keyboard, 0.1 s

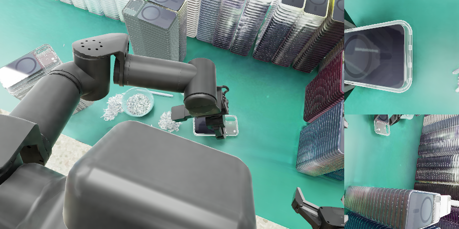R 358 644 69, 8 58 81, 99 0 -11, 107. L 172 826 302, 37 93 -1, 1 1 100, 75. Camera 854, 0 92 38, 100 0 0

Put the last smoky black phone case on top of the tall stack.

L> a4 r6 s1 x13
